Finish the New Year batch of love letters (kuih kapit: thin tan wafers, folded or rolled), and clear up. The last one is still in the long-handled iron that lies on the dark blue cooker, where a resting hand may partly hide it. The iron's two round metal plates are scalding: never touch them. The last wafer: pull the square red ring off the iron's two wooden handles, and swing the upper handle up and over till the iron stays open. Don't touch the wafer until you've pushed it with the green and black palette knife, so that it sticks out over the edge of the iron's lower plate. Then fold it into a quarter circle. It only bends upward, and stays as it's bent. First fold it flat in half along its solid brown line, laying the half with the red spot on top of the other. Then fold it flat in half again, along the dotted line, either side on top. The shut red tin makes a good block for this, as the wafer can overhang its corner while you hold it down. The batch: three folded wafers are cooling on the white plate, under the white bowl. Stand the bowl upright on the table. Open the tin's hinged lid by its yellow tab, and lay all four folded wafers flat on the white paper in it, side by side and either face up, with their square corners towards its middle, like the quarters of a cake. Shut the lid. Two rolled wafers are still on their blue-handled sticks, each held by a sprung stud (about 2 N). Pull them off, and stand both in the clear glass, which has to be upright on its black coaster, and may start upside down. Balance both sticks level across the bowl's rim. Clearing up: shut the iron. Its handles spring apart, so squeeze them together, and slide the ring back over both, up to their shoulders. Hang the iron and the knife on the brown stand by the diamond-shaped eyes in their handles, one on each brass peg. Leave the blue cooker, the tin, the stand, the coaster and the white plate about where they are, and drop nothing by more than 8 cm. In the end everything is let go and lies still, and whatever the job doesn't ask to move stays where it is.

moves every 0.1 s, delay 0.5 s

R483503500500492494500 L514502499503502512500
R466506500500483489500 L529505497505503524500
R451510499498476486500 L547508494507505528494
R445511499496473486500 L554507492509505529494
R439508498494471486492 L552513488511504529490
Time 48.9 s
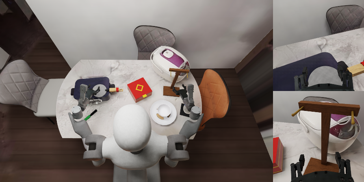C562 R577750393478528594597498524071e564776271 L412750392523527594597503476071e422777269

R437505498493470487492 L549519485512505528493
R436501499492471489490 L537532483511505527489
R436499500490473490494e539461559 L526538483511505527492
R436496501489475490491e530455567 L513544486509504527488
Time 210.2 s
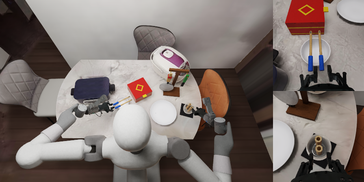C562 R608768352481571568596500527031e603723229 L448771359569561540551499414023e368698270

hold
hold
hold
hold
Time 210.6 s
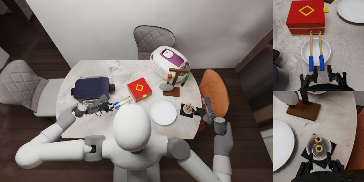C562 R608768352481571568596500527031e603723228 L448771359569561540551499414023e368697269

hold
hold
hold
hold
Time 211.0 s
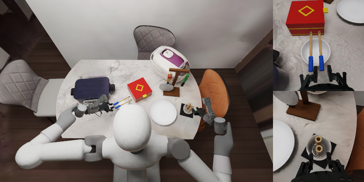C562 R608768352481571568596500526031e602723228 L448771358569561540551499414023e368697269

hold
hold
hold
hold
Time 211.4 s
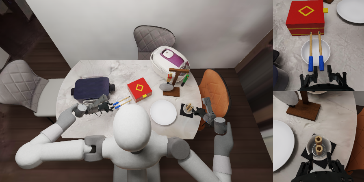C562 R608768352481571568596500526031e602723228 L448771358569561540551499414023e368697269

done
